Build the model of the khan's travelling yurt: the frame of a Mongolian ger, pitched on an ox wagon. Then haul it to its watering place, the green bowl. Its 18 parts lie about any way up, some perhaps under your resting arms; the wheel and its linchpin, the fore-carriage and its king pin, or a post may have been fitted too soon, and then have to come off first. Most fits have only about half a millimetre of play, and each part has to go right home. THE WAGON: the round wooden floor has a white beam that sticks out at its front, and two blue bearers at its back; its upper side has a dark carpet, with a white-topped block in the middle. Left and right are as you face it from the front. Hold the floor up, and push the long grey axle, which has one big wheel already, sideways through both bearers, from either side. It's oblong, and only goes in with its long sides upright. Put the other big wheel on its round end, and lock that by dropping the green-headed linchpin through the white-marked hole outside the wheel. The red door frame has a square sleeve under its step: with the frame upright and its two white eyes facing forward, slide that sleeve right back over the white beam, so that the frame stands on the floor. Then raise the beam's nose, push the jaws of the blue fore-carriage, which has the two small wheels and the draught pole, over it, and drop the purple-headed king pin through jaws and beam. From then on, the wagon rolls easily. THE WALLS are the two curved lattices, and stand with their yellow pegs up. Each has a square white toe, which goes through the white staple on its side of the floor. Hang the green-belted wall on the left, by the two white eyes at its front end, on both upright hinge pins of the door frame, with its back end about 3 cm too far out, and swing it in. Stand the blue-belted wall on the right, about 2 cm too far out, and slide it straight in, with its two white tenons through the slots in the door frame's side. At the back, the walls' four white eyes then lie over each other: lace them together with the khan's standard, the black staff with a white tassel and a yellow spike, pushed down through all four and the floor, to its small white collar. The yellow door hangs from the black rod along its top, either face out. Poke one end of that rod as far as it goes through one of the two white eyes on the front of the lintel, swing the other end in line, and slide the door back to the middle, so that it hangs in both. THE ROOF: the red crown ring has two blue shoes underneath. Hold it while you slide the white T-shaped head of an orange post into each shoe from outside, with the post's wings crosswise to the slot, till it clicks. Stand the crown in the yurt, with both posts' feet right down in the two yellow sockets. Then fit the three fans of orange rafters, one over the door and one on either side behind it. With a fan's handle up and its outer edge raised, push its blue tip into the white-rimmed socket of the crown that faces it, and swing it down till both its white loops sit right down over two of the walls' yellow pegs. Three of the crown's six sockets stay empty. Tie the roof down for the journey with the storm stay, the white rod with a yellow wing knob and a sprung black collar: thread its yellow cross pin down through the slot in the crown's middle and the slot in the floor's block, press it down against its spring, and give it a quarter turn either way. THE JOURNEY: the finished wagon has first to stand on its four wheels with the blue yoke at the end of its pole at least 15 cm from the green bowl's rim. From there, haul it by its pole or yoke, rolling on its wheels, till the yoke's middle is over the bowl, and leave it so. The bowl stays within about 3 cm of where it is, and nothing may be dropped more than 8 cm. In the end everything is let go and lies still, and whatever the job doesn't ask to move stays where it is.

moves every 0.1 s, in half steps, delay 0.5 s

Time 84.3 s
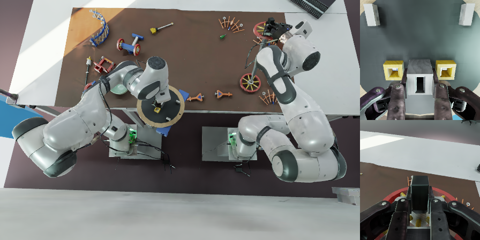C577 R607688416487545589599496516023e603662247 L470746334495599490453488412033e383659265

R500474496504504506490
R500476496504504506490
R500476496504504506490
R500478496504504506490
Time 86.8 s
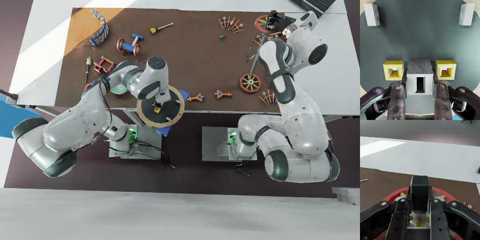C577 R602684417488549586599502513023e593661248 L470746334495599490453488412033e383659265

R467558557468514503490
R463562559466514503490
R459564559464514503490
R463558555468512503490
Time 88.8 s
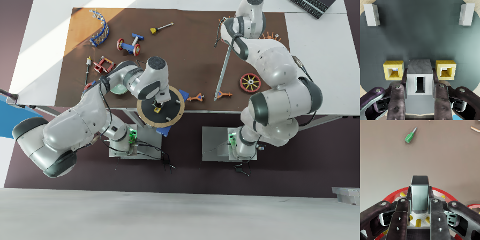C577 R576736434504597523596502472023e587648302 L470746334494599490453488412033e383659265

R437576565466514515490
R443574561470512513490
R445582559472512511490
R451586555474512507490
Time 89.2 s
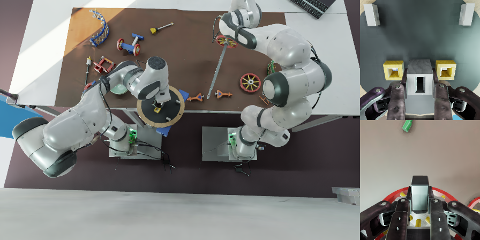C577 R570744438503600508594500465023e600650321 L470746334494599490453488412033e383659265

R457584549476510506490
R465580543482508504490
R473572537488506502490
R481562532492504500490
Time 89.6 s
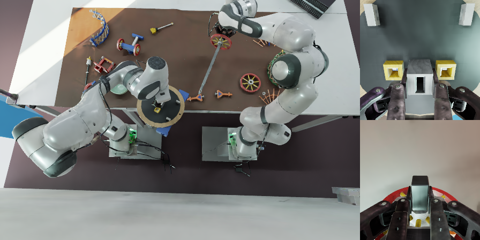C577 R563753442497600491591500460023e610659340 L470746334494599490453488412033e383659265

R487554526494504500490
R490546524
R490542522
R490540520
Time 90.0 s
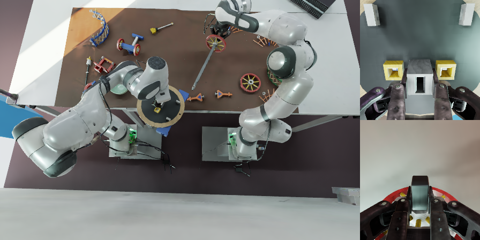C577 R558763445493598481590498456023e611668352 L470746334494599490453488412033e383659265

R490540520498502498490
R490542522
R490540524
R490536524
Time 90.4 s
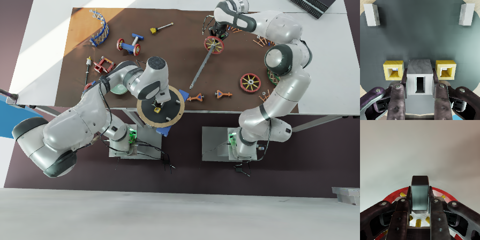C577 R557768446492597478589497455023e610672356 L470746334494599490453488412033e383659265

R490532522
R492528522
R494526522
R494526522
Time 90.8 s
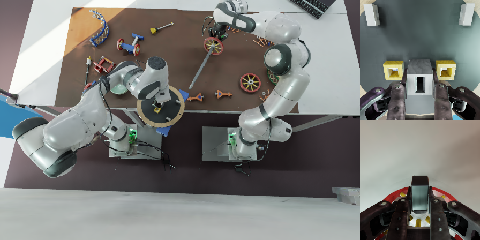C577 R557770446492597477589497455023e610673357 L470746334494599490453488412033e383659265

R494526522
R492524518
R492518514
R496510510
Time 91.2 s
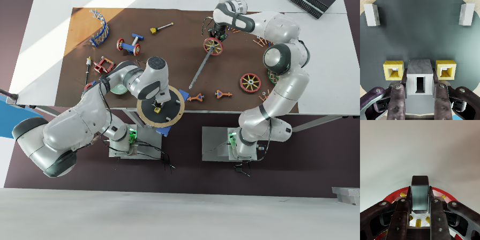C577 R557771446492597477589497455023e610674358 L470746334494599490453488412033e383659265

R500502506
R502496502
R502492498
R502494496
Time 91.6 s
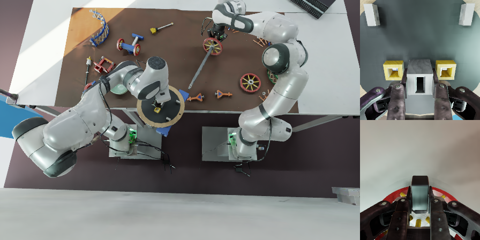C577 R556774448493597477589496455023e610676359 L470746334494599490453488412033e383659265

R502494494
R502496494
R502496494
R502496494
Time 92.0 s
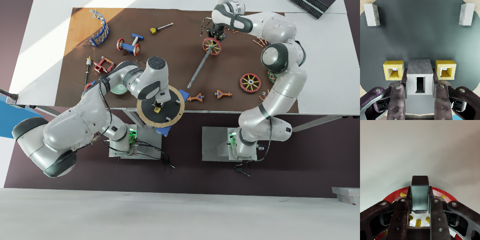C577 R556774449492597477589496454023e610677361 L470746334494599490453488412033e383659265

R502496494
R502496494
R502498494
R502500492
R502502492
R502502494
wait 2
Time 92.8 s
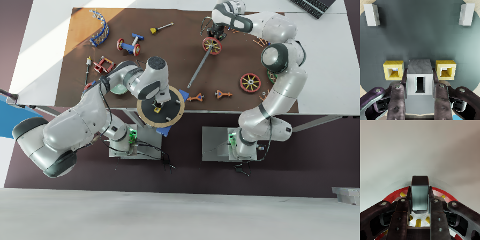C577 R556773449493597478589496454023e610677360 L470746334494599490453488412033e383659265

hold
hold
hold
hold
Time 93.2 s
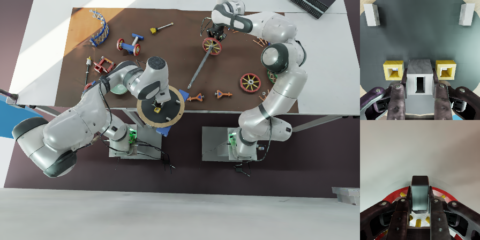C577 R555774448493597477589496455023e609677360 L470746334494599490453488412033e383659265

hold
hold
hold
R496502500500500506490 L502500506
R494502500502500510490 L506500510
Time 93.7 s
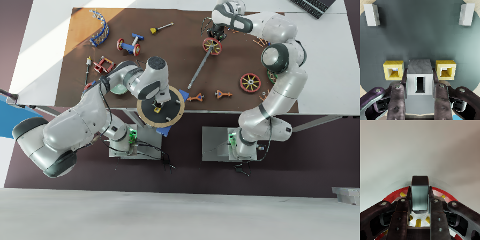C577 R556774449493597477589496454023e610677360 L470746334494599490453488412033e383659265

R494502500502500510490 L506500512
R496500498500500508490 L508498516
R496498496500498506490 L508496518
R494496496 L508494518
R492496496 L504492516
R494496496 L502492514
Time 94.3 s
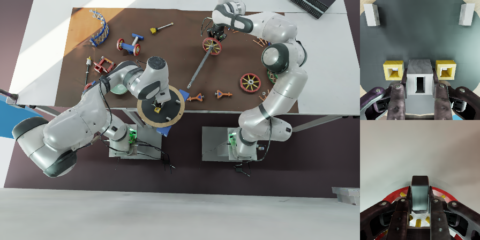C577 R556774449491597478588498453023e610676360 L471746334495599490453489412033e383658265

R496498498 L500492514
L498492512
L498492512
L498494510
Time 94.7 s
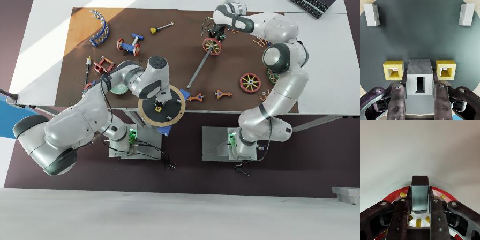C577 R556774449489597479588499453023e611676359 L472747335495599490453489412033e384657267

L498496506
hold
hold
hold
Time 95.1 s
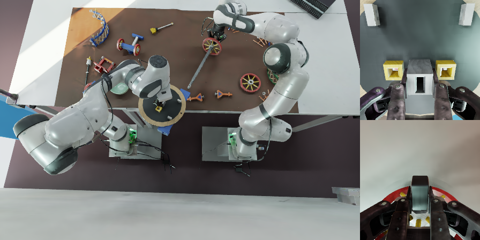C577 R555774448488597478589500454023e611676359 L472746336495599490453489412033e385657267

L498500496
L498500496
hold
hold
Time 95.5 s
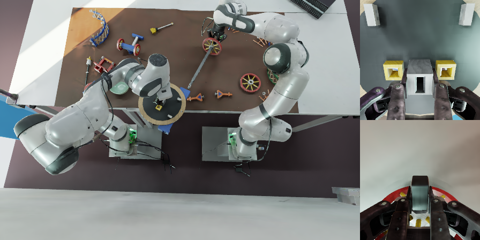C577 R555774449488597478589500454023e611676359 L472746337495599490454489412033e385657267

hold
hold
hold
hold
L502500506
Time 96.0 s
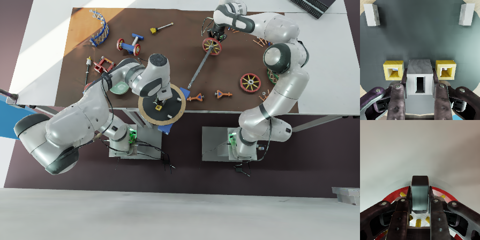C577 R555774449488597478589500454023e611676359 L472746337494599490454488412033e386657267

L504500512
L506502514
L506502512
L506502508
L506502504
L506502504
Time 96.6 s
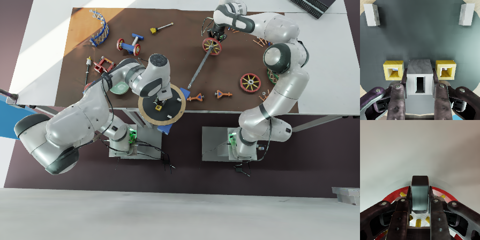C577 R555774449488597478589500454023e611676359 L472746337494599490453488412033e386657268

L504502504
L504502504
L502502502
L502502502
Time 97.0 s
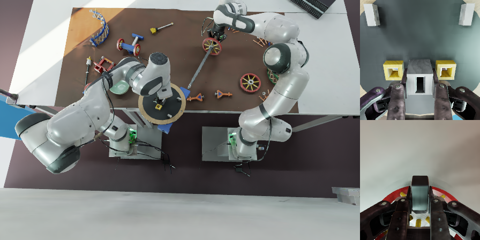C577 R555774449488597478589500454023e611676359 L472746338494599489453488412033e387656268

hold
hold
hold
hold
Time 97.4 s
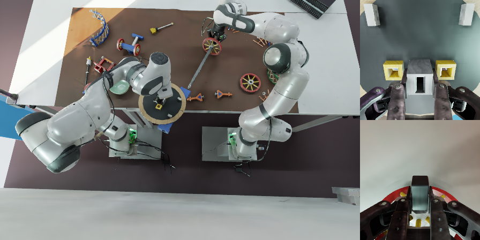C577 R555774449488597478589500454023e611676359 L473746338494599489453488413033e387656269

hold
R500500502498500502490
R500502502 L500502500
hold
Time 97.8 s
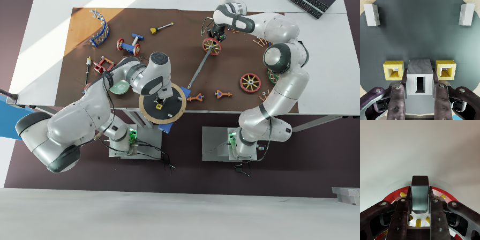C577 R555774448488597478589500454023e611676359 L473746339495599490453488412033e387656269

hold
hold
hold
hold
R500498504
R500496504
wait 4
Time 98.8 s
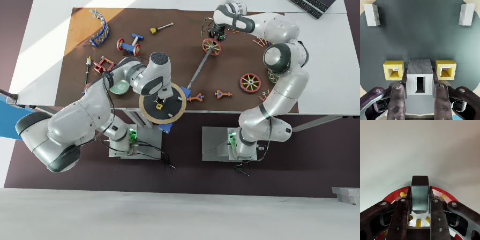C577 R555775449488597478589501454023e611676359 L473746339495599490453488412033e387656269

hold
hold
hold
hold
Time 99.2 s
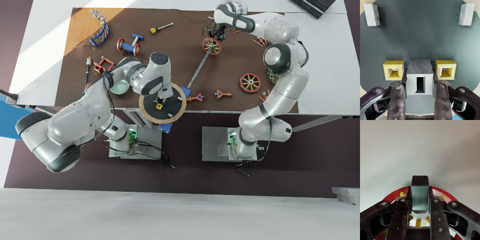C577 R555774449487597478589501454023e612676360 L473746339494599490453488412033e387656269

hold
hold
hold
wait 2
L502502508
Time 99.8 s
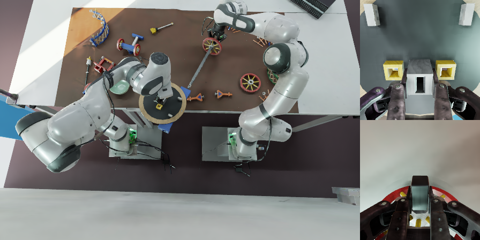C577 R555774449487597477589501454023e611676360 L473746339495599490453488412033e387656269

L506506516502502500490
L508508522
L509508526
L511508528
L513504530
L515500532
L519496534
L521494534
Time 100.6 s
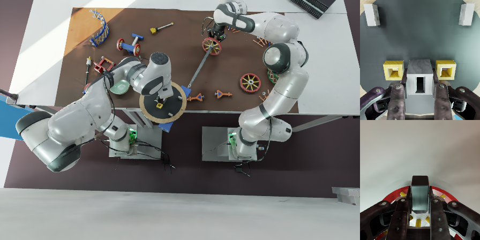C577 R555774449487597477589501454023e611677360 L474747341495600491453490412033e388655270

L523492536
L521494534
L519494530
R502502498500500498514 L517496528
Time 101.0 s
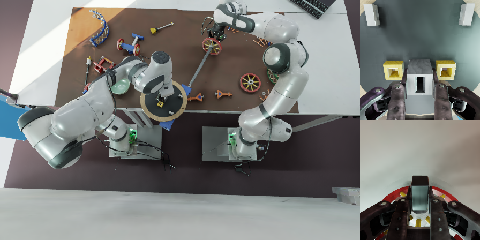C577 R555774449487597477589501454023e611677360 L475749344495600492453490412033e391653273

R502502498500500498505 L517496526
R500502498500500498505 L517496526
R500500500 L518494524500502500490
L517494526
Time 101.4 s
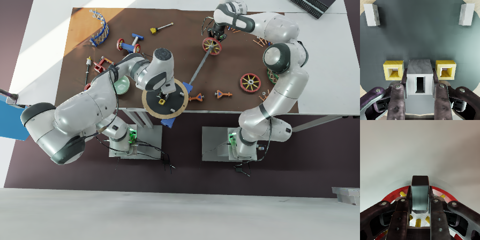C577 R555774449487597477589501454023e611677360 L477749348495600492454490412033e393652276

L517494526
L517494528
L519494530
L519494532
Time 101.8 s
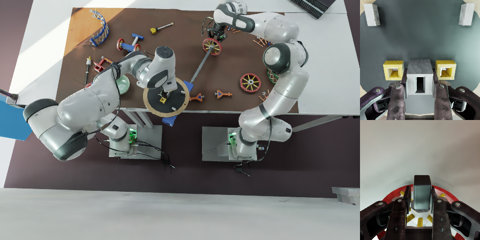C577 R555774449488597477589501454028e611677360 L478750350495600492454490412033e395651279

L521494532
L521494532
L521494532
L521494534
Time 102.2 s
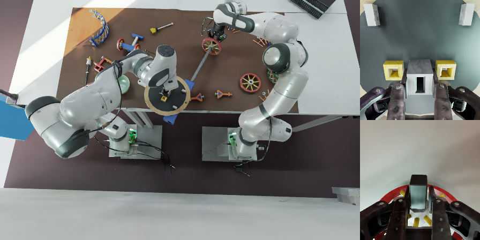C577 R555774449488597477589500454028e611677360 L480750353495600492454491412033e397650281

L521494536
L523496538
L525496541
L529496545
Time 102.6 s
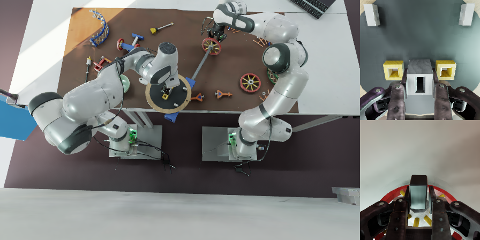C577 R555774449488597477589500454028e611677360 L482751357495600492454491412033e400649285

L529496547
L531498549
L531498551
L531498551
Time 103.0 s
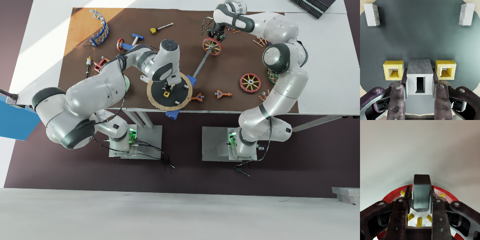C577 R555774449488597477589500454028e611677360 L483751360495600493454491412033e402648288

L533498551
L533498549
L533496549
L533496549
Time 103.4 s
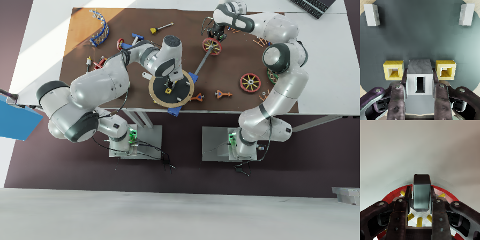C577 R555774449488597477589500454028e611677360 L486751366495600493453491412033e405647294

L531496549
L531498549
L531498551
L531498551
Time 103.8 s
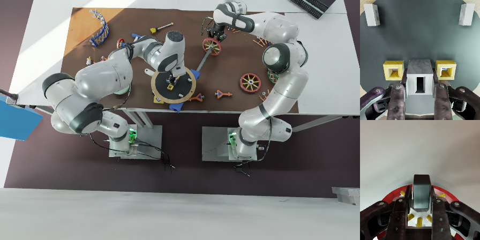C577 R555774449488597477589500454028e611677360 L489752372495600493453491412033e408647301

L533498551
L533498549
L531498549
L529498547
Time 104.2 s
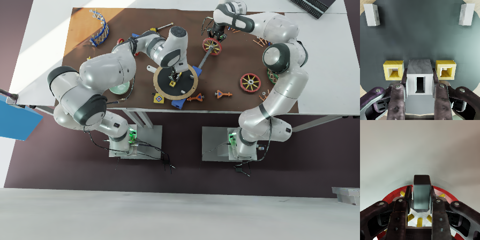C577 R555774449488597477589500454028e611677360 L493753378495600493452491412033e411647307

L527498543
L523496536
L517494526
L516494524
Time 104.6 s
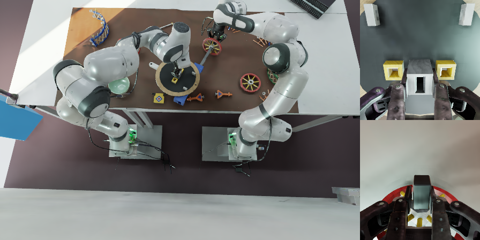C577 R555774449488597477589500454028e611677360 L496753384495600493452491412033e413648314

L512492522
L512492524
L512492524
L512494524
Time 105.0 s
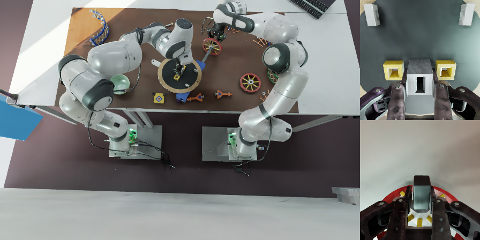C577 R555774449488597477589500454028e611677360 L499754389495600492452491412033e415649320

L508494518
L506492514
L502492510
L500490508
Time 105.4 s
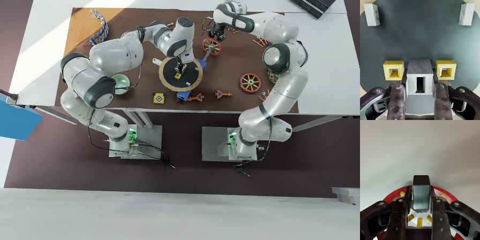C577 R555774449488597477589500454028e611677360 L500754391495600493452491412033e416650322

L500490506
L498490506
L498492504
L500494502
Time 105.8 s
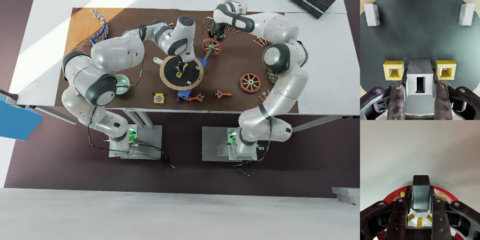C577 R555774449488597477589500454028e611677360 L501755392496600493452491412033e417650323

hold
hold
hold
hold
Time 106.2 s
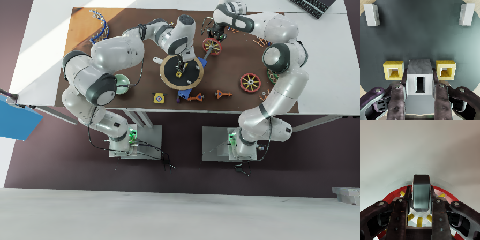C577 R555774449488597477589500454028e611677360 L501754393495600492453491412033e417650324

hold
hold
hold
L502500508
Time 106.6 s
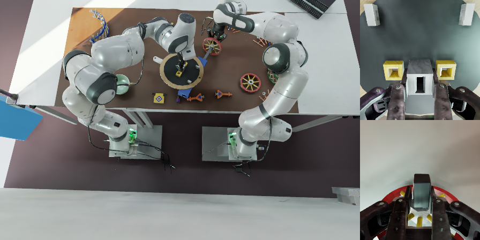C577 R555774449488597477589500454028e611677360 L501753393495599491453490412033e417651325

L506502514
L512504522
L517504528
L519506532
L521506532
L519506532
L519506530
L517504528
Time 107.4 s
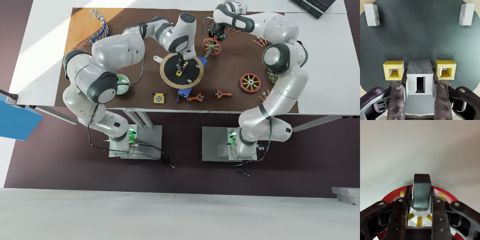C577 R555774449488597477589500454028e611677360 L502753395494600492453490412033e418651327

L515504526
L515502526
L515504526
L517504528
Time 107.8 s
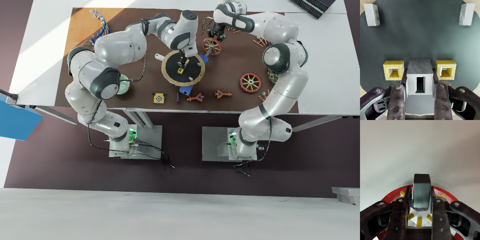C577 R555774449488597477589500454028e611677360 L505754400495600492453490412033e420653331

L519504532
L523504534
L525504537
L525504539
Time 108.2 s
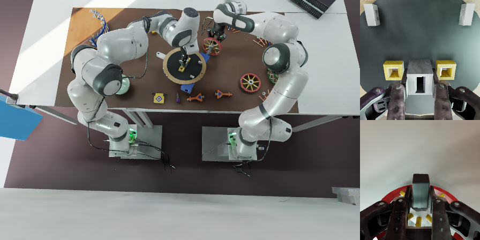C577 R555774449488597477589500454028e611677360 L506755403494599492453490412033e421655335

L527504541
L527506539
L527506539
L527504537
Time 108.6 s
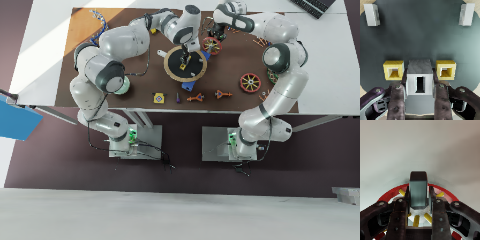C577 R555774449488597477589500454028e611677360 L508755407494599491453490412033e422657339

L525504533
L520502524
L518502520
L518502518
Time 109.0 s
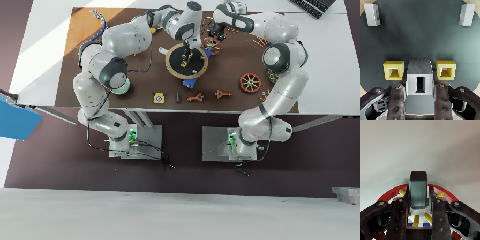C577 R555774449488597477589500454028e611677360 L510755412495599491453490412033e424660343

L516502514
L516502516
L516502518
L516502516
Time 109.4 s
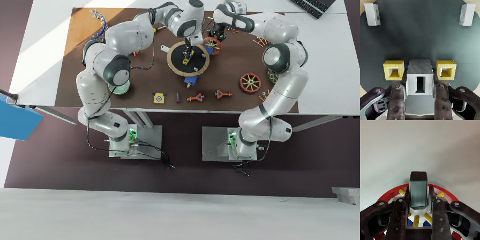C577 R555774449488597477589500454028e611677360 L513756416495599491453489412033e426663347

L514502512
L512502508
L510500504
L508500502
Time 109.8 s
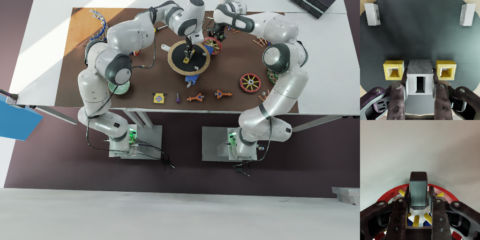C577 R555774449488597477589500454028e611677360 L514756418495599490453489412033e427664348

L508500502
L506500502
L506500500
L504500500
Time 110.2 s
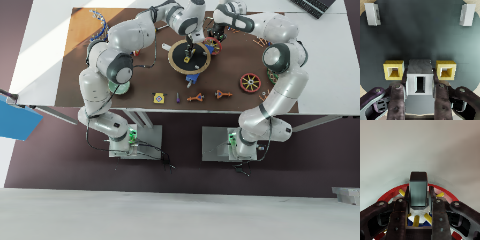C577 R555774449488597477589500454028e611677360 L514756419495599490453489412033e428665349

hold
hold
hold
L500500500500498498490
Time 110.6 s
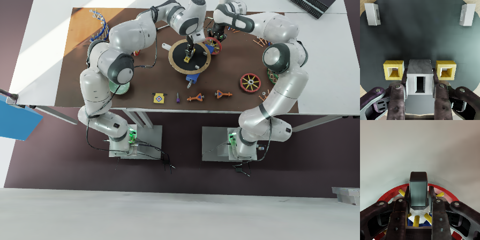C577 R555774449488597477589500454028e611677360 L515756419494599491453490412033e428665349

L500500502
L502500504502498498490
L504500508
L504500508
L504500508
L504500506
L502500506
L502500506
L502500504
L502500504
L502500504
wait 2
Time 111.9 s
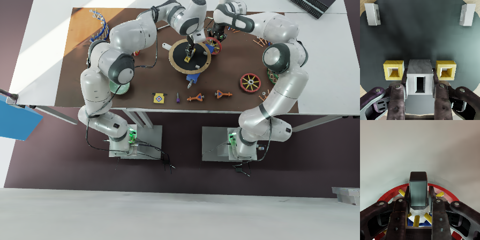C577 R555774449488597477589500454028e611676360 L515756420495600492454490412033e429666349

hold
hold
hold
R500502500500500502510
R500500500500500502510
